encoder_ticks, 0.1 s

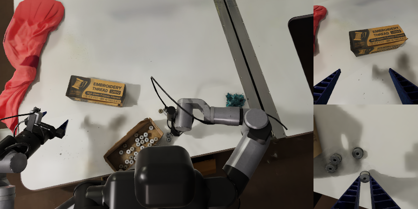R joints -82 -58 79 -118 -83 80 -48, 287 -145 35, -1 -1 -100, 63 -77 0, 20. L joints 46 67 57 -122 109 50 119, 339 417 222, 74 -31 -60, -39 -92 -1, 103. Camera 71 -1 1221, 29 -2 -96, -5 -100 1
1110,1392,2945,702,1102,2959,1499,20,2570,2811,2700,659,3287,2622,3398,103

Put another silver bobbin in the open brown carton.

1106,1392,2943,699,1101,2962,1500,8,2570,2811,2700,659,3287,2622,3398,103
